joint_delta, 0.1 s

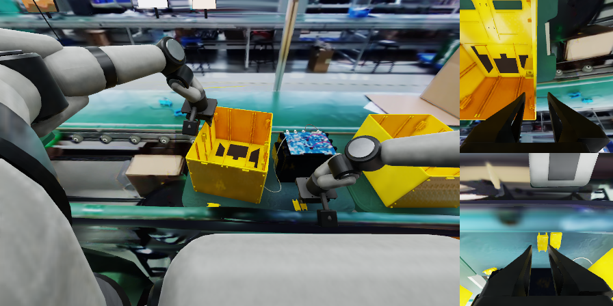R joints -71 61 -97 -112 -58 -27 -41, 349 -185 20, 10 0 -99, -2 100 0, 29. L joints -73 38 -64 -78 -66 -59 -34, 570 151 165, 29 -7 -95, 21 98 0, 40. Torso joints 536. Base. Camera 61 61 537, 70 0 -72, 0 -100 0

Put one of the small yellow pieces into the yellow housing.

R503498500502498501501499 L505500500500494503502500 B500500500
